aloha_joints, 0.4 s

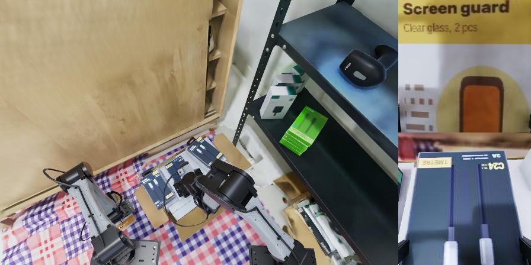R joints 52 147 52 53 11 10, 306 93 251, 60 46 -66, 61 -79 0, 83. L joints 41 186 56 57 -2 2, 178 415 32, 20 22 -95, 65 -76 -4, 90. Camera -8 31 1226, 49 1 -87, 4 -100 2
[0.722, 3.245, 0.971, 1.002, -0.035, 0.031, 0.92, 0.916, 2.559, 0.911, 0.919, 0.196, 0.170, 0.85]

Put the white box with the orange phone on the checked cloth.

[0.722, 3.245, 0.989, 1.001, -0.035, 0.031, 1.00, 0.917, 2.579, 0.915, 0.933, 0.199, 0.169, 1.00]
